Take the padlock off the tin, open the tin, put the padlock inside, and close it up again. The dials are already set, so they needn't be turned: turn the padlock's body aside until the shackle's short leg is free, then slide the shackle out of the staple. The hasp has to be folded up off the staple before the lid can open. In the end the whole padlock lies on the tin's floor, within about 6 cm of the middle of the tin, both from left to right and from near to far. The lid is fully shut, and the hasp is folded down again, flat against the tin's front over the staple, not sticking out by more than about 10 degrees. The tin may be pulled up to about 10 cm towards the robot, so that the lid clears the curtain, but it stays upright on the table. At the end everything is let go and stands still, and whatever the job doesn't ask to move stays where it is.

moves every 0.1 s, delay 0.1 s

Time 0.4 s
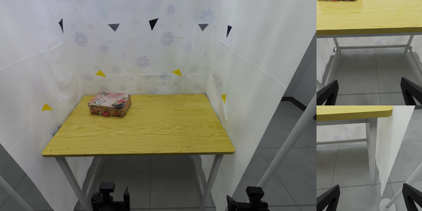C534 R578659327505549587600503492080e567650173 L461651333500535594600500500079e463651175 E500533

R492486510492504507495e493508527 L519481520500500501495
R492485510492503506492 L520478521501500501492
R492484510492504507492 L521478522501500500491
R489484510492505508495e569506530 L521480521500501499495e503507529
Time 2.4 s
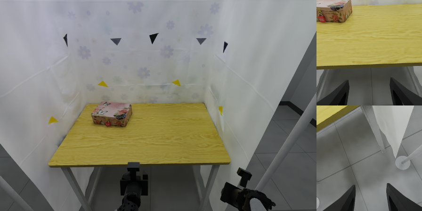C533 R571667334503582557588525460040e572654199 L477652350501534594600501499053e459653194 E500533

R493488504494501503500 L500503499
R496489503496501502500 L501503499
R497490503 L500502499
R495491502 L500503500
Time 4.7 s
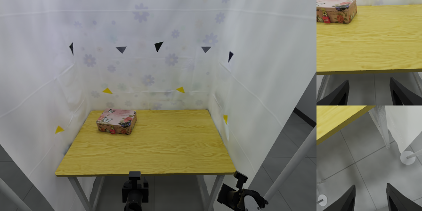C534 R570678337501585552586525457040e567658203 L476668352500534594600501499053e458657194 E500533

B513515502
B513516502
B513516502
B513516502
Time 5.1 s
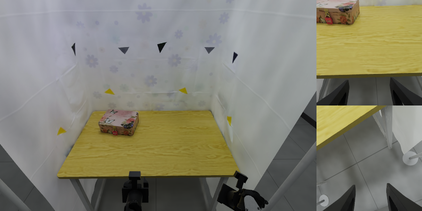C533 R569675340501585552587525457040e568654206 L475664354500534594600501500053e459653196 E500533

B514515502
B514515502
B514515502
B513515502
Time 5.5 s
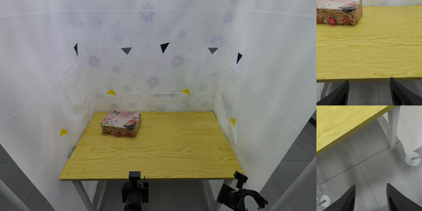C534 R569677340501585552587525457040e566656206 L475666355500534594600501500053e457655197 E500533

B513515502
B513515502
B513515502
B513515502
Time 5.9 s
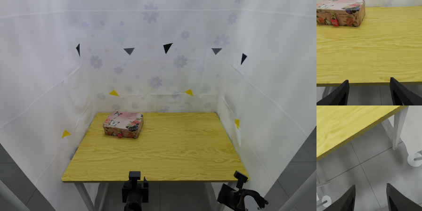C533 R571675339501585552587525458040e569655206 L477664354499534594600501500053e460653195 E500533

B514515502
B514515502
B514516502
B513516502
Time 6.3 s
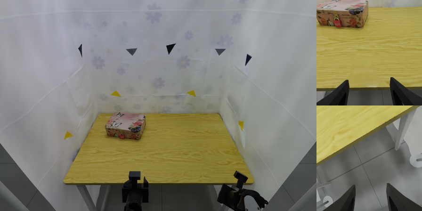C533 R570676340501585552587525458040e568656206 L476666354499534594600501501053e459655196 E500533

B513516502
B513515502
B513515502
B514515502
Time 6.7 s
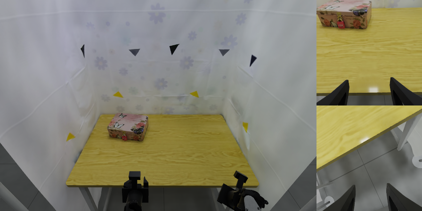C534 R569679333501585552587525457040e566659199 L475669348500534594600501500053e457658190 E500533

B514515502
B514515502
B513515502
B513515502
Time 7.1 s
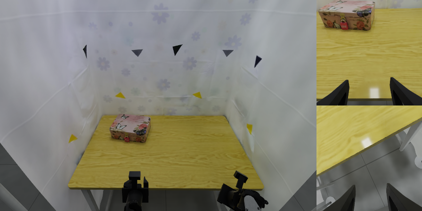C534 R570678338501585552587525457040e568658204 L476668353500534594600501500053e459657195 E500533

B513515503
B513516502
B514516502
B514516502
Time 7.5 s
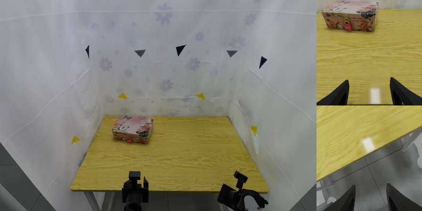C533 R572677337502585552586525456040e568656203 L478666353501534594600501499053e459655195 E500533

B514515502
B513515502
B513515502
B513515502
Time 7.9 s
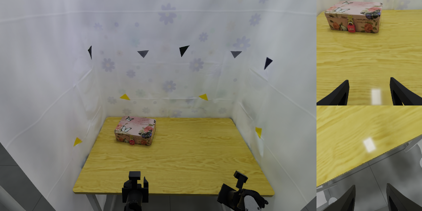C534 R571678339501585552587525458040e570658205 L477668353499534594600501501053e461657194 E500533

B513515502
B513515502
B513515502
B514515503
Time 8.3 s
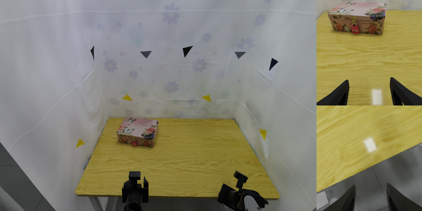C533 R572674337501585552587525457040e570654203 L478663351500534594600501500053e461652193 E500533

B514515503
B514515502
B513516502
B513516502
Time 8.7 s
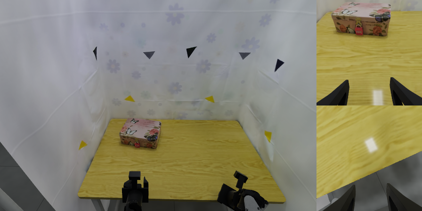C534 R570677339501585552587525457040e567656205 L476666354500534594600501500053e458655196 E500533

B513516502
B513515502
B514515502
B514515502
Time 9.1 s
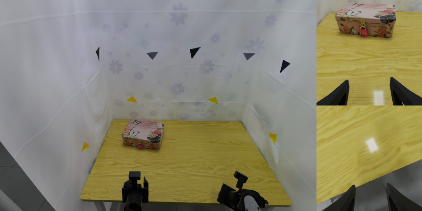C533 R571675338501585552587525457040e570655204 L477665352499534594600501500053e461654194 E500533

B514515502
B514515502
B513515502
B513515502
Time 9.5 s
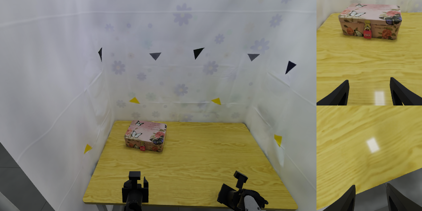C534 R572674339501585552587525457040e570654205 L478664353499534594600501500053e461653195 E500533

B513515502
B513515502
B513516502
B513516502
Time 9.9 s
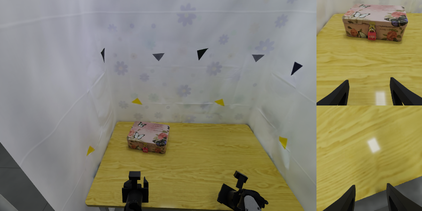C533 R571677337501585552587525457040e568657204 L477667352500534594600501500053e459656194 E500533

B514516502
B514515502
B514515502
B514515502
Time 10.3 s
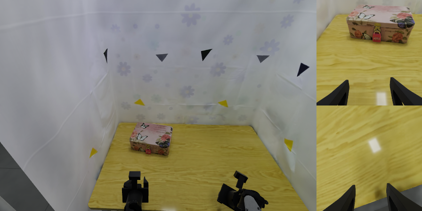C534 R569679340501585552587525458040e567658206 L475668354499534594600501500053e459657196 E500533

B513515502
B513515502
B513515502
B513515503
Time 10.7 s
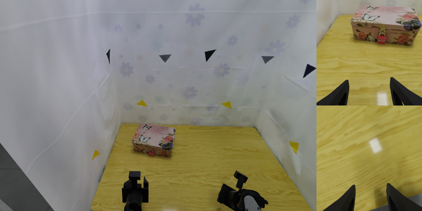C534 R573680340500585552587525458040e573659206 L479669353498534594600501501053e464658195 E500533

B513515503
B514515502
B514515502
B514515502
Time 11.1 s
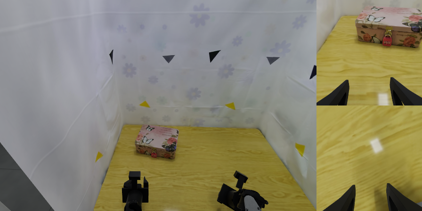C533 R568678337501585552587525458040e567658203 L475668351499534594600501500053e458657193 E500533

B514516502
B513516502
B513515502
B513515502
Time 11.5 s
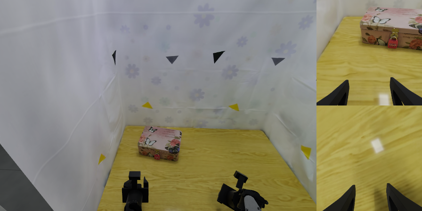C534 R572679337501585552587525457040e570658204 L479668352500534594600501500053e461657194 E500533

B513515502
B510511502
B507508501
B504504501
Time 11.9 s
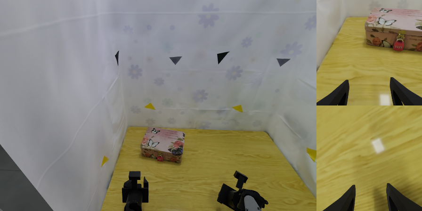C534 R571677337501585552587525458040e569657203 L477666351499534594600501501053e460655192 E500533

hold
hold
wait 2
R494498505504496499500 L510505509500502500500
R489497510509493497500 L520512519499505500500
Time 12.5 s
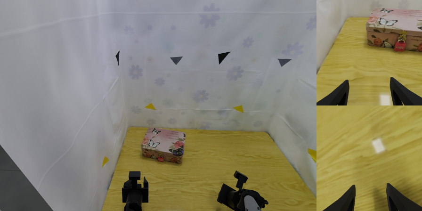C533 R568680339501585553587526458040e567659205 L475670354500534594600501500053e457658196 E500533

R490497511509493496500 L525512524499507500500
R496499510509494494500e544495500 L524507526500507500500
R492499511510493495500e545493501 L522509526500507500500
R492498511510492495500 L522511524499507500500
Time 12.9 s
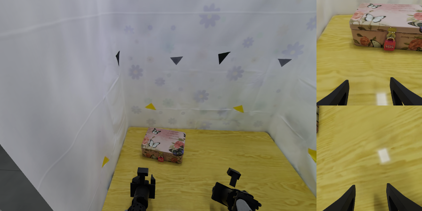C533 R561678344498577564591528470040e578659204 L484676362509536593600500491053e457659205 E500533

R495498511509493495500 L522511524499507501500
R492497512510493495500 L523511526500507500500
R491495513510493496500 L523510525500507500500
R487497513511491495500e531491511 L512504515500504500500
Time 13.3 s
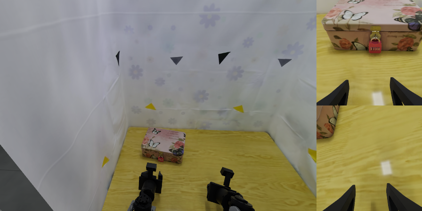C533 R557678348494567574595526484040e590657205 L493682371518537591598500481053e457660215 E500533

R488496517513491494500e531490513 L504498506
R487495519514490494500 L500497500
R487494519515490494500
R486494519515490494500
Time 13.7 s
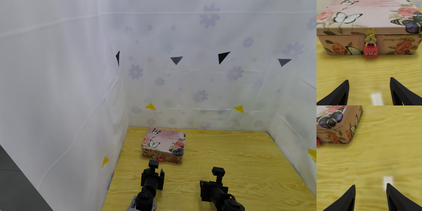C533 R550677354488554584598520502040e600654209 L495682374520537591598500479053e457660219 E500533

R483495518515489494500
R488495518514490494500
R490495516511492495500
R492496514509494496500
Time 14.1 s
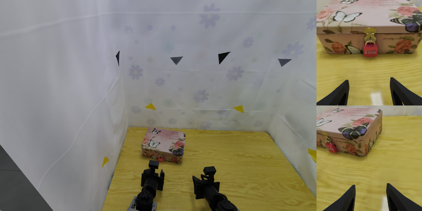C533 R542675360478538590597511519040e605652215 L495682373520537591598500478053e457660219 E500533

R495496509506497498500
R496497506505497499500
R496497506505497498500
R495498506504496498500
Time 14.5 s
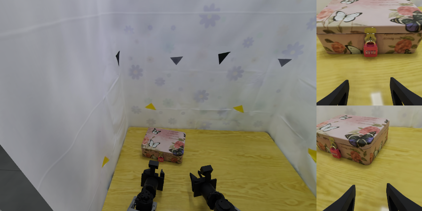C533 R540674364474531592597506525040e606652218 L495682373520537591598500478053e457660219 E500533

R496496507504497498500
R496495507505497498500
R495497506505497498500
R496498504504497499500
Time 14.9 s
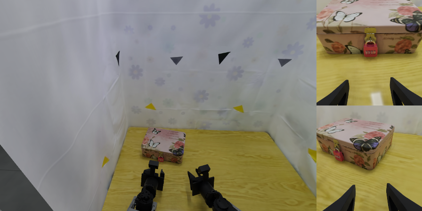C533 R537674366470526592595502530040e607651221 L495682373520537591598500478053e457660219 E500533

R500498503
R502498502
R501498501
R501498501
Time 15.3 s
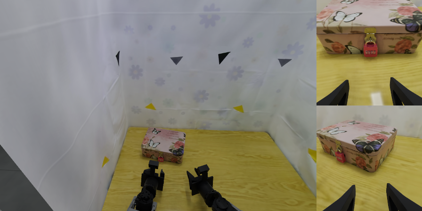C533 R537674366469524592595501532040e607651222 L495682373520537591598500478053e457660219 E500533

R500498501
R500498501
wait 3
L504504514
L507509528
L508507529
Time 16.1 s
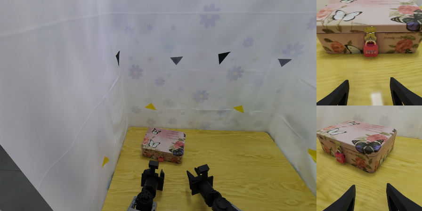C533 R537674367469524592595501532040e607651222 L495685375520538591598501478053e458660221 E500533

L509500530
L510501527
L509508524500501500500
L507503518e499495521
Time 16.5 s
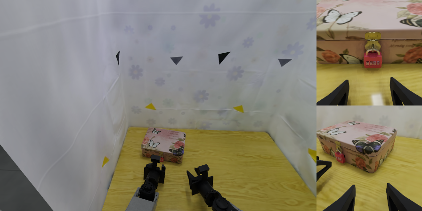C533 R537674367469524592595501532040e607651222 L497688386520537591598501478053e460658231 E500533

L505501515e498495518
L504501513
L501500513
L501500510
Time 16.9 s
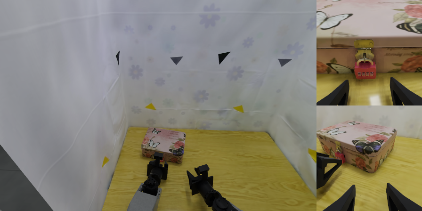C533 R537674367469524592595501532040e607651222 L501689391522537590597500477053e461657237 E500533

L501499508
L501499508
L502499509e497496511
L502499510e496496512
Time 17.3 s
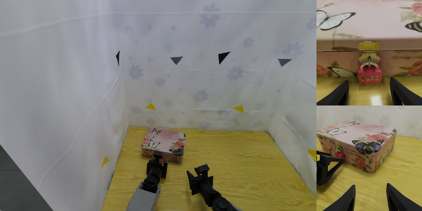C533 R537674367469524592595501532040e607651222 L500691394521537591597500477053e461656240 E500533

L503497508
L500497505
L499498502
hold
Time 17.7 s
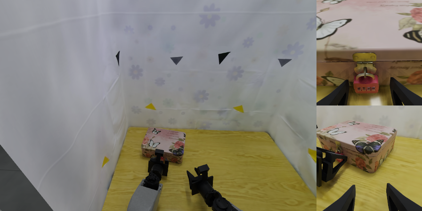C533 R537674367469524592595501532040e607651222 L502690396521536591597500477053e461656243 E500533

hold
L498501501
L497502501
L497501500500500501491
L498499501500500501491
